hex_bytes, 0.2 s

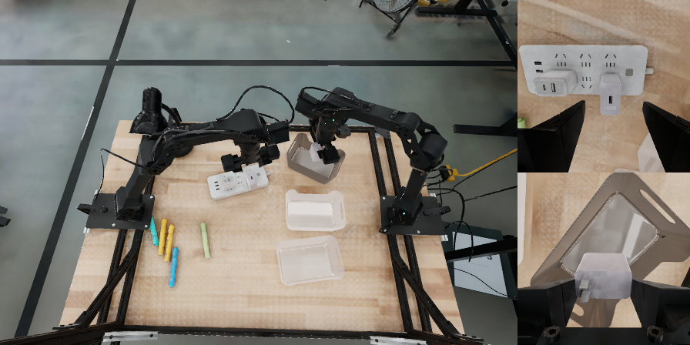R 216 800 464, 4 100 -2, -20 3 98, 50. L -21 789 390, -1 100 2, 96 1 29, 55. Camera 923, 1 90 43, 100 -1 0

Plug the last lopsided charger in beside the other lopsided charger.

7FC8037C8800800800E5E800800800800800800502
